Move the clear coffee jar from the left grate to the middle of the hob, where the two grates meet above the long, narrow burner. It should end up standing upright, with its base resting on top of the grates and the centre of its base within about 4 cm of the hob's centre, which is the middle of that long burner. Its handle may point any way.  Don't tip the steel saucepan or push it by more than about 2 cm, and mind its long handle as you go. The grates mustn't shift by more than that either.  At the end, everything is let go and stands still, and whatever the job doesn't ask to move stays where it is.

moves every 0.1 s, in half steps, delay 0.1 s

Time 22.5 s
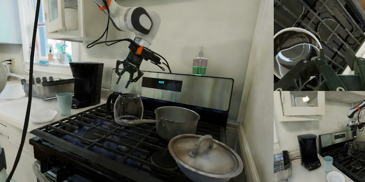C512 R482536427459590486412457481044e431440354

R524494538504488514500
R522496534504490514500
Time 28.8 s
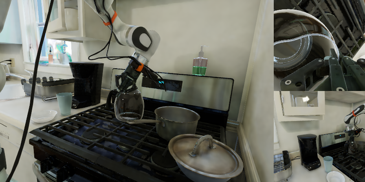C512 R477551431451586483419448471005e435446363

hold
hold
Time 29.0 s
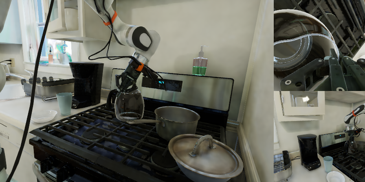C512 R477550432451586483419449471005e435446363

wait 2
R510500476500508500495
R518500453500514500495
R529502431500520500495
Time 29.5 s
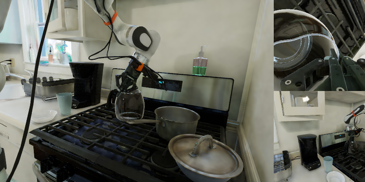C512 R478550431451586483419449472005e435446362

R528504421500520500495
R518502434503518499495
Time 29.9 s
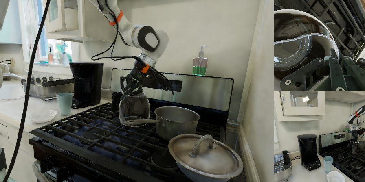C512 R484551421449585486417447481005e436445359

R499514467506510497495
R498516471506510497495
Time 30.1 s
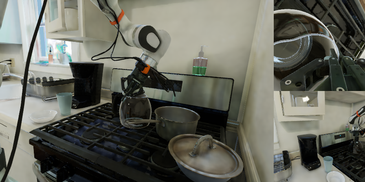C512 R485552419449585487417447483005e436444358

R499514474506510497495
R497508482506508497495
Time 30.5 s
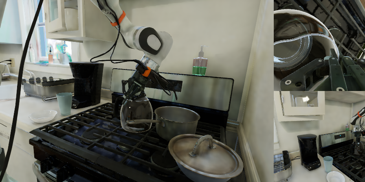C512 R486555415449585488416447486005e437444357

R493514491506504497495
R495518492508504498495
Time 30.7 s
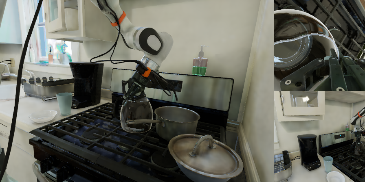C512 R486555415449585488416447486005e437444357

R495514492508502498495
R494512494507502500495
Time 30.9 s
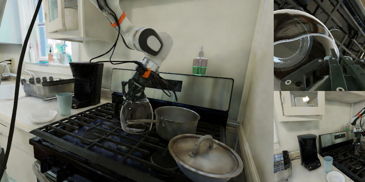C512 R486556415449585488416448486005e437444357

R494512494507502500495
R494512494507502500495
R494512494507502500495
R494512494507502500495
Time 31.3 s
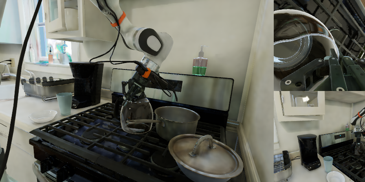C512 R486556415449585488416448487005e437443356

R493512496505502499495
R495510497
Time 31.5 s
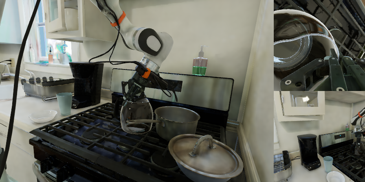C512 R486556414449585490416448486005e436443356

R496510500
R496508500
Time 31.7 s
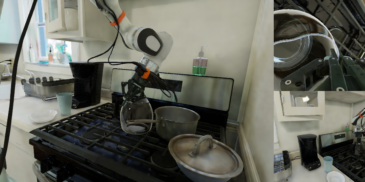C512 R486556414449586491415449486005e436442355

R497508501
R497508501
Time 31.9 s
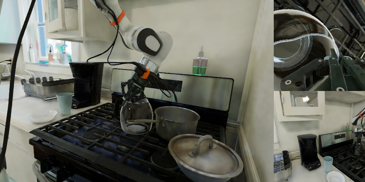C512 R486556414450586492415449486005e436442354

R497508501
R497508501
R497508501
R497508501
R497508501
R497508501
R497508501
R497508501500498500539
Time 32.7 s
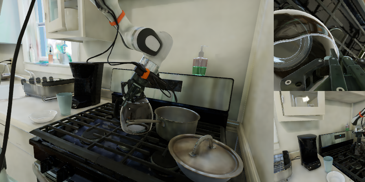C512 R485556414450586492415449486005e435442354

R497508501500498500539
R497506501499498502537
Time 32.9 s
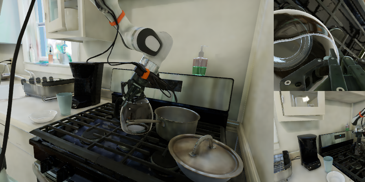C512 R485557414450586492415449486012e435442355

R501498505499500502528
R507490509500500500519
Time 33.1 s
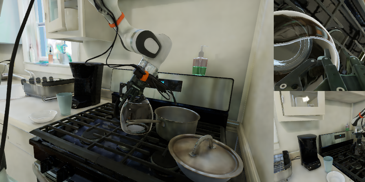C512 R484558413449586491416448486029e436442355

R509488508501500498510
R508488507
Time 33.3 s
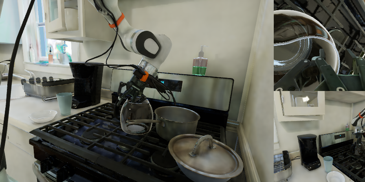C512 R484558413449586491416448486043e436442355

R507490504
R503494502
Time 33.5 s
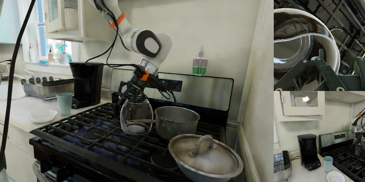C512 R485558414450586492415449485044e436442355

R501496498
R498498496
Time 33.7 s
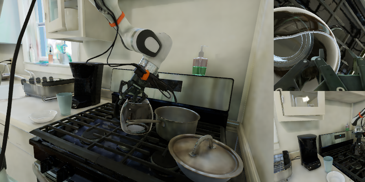C512 R485557414450586492415449485044e436442355

R498498496
R498498496
R498498496
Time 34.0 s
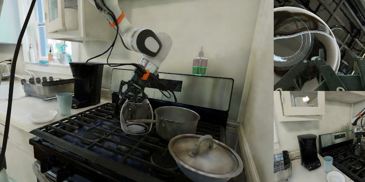C512 R485557414450586492415449485044e436442355

R514474499
R531448502
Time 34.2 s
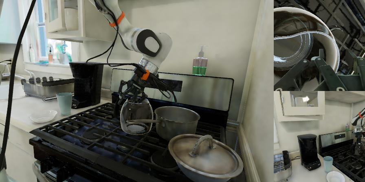C512 R485557414450586492415449485044e436442355

R552410507
R569384508
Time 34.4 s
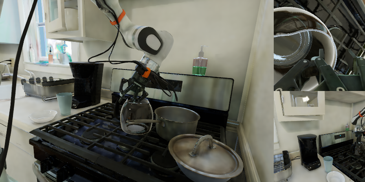C512 R487553415449586492416448485044e436442355

R570364507498500499540
R567356505497500498540
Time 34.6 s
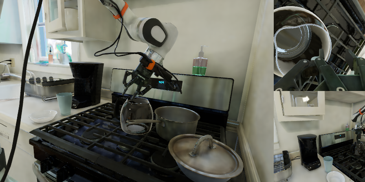C512 R491544416448585493416448484045e436442354

R550400502495502497540
R532448500493502496532
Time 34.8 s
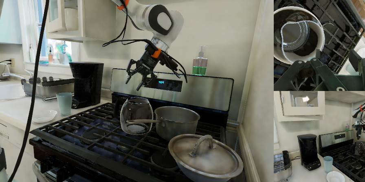C512 R495532416448585494416448484060e437442353

R520490498492500498524
R512510495492500498515
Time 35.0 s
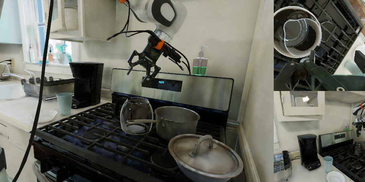C512 R496527417448586495416448484077e438442353

R512514495492500498506
R512512495492500498500
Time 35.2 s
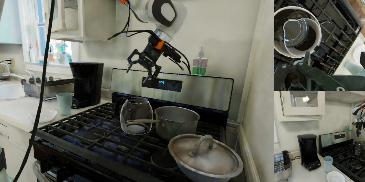C512 R496527417448585494416448484088e438443354

R511506497495500497500
R507502500
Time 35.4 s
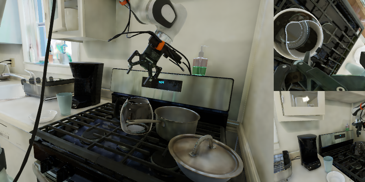C512 R497529416449585492416448485088e438443355

hold
hold
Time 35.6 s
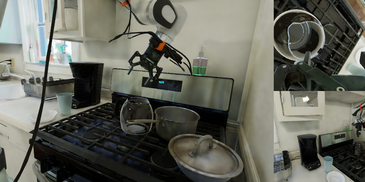C512 R498529416449586491416448486088e439444355

R498496499
hold
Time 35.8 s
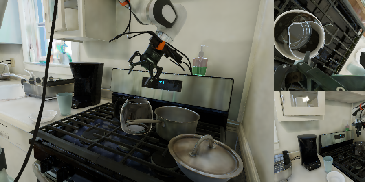C512 R498529416449586491415449486088e439444355

hold
hold
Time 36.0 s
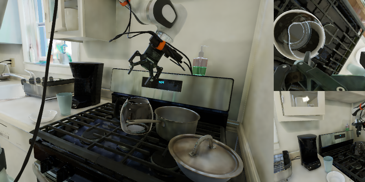C512 R498529416449586491415449486088e439444355

hold
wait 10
R497502498
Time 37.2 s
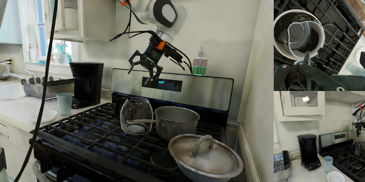C512 R498528416449586491415449486088e439444355

R497502498
hold
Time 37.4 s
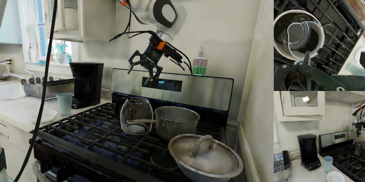C512 R498528416449586491415449486088e439444355

done
